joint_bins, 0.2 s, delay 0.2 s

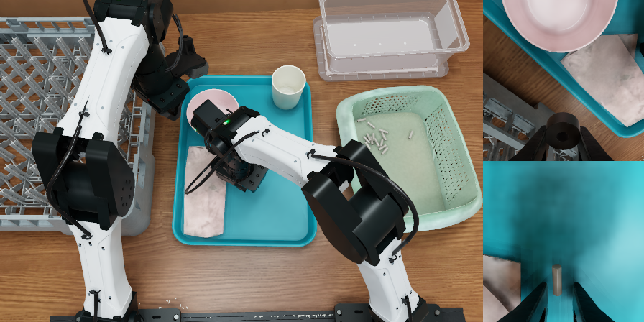R joints 44 124 89 -55 0 75, 295 26 16, -1 0 -100, -53 -85 1, 17. L joints -10 128 125 -94 7 35, 392 158 158, -13 -11 -99, -70 -70 17, 21. Camera 9 19 868, 36 1 -93, -2 -100 -1

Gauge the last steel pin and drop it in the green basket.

128 127 127 129 128 128 0 128 128 128 128 128 128 0
